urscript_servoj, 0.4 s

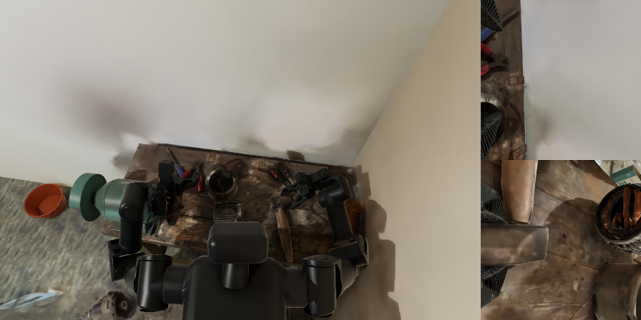R joints -29 -33 18 -75 9 -2 95, 446 -198 20, -15 67 -72, 98 20 -2, 47. L joints -19 31 15 -135 110 83 69, 484 227 267, 86 -17 -48, -19 -98 0, 95. Camera -141 -29 1297, 54 3 -84, 3 -100 -1
servoj([-0.5118, -0.5745, 0.3131, -1.3068, 0.1495, -0.0322, 1.6661]) # right
rq_move(128) # right
servoj([-0.3392, 0.5457, 0.2550, -2.3621, 1.9187, 1.4487, 1.1986]) # left
rq_move(0) # left

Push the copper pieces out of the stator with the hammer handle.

servoj([-0.5396, -0.6414, 0.3834, -1.3740, 0.0566, 0.0210, 1.6252]) # right
rq_move(245) # right
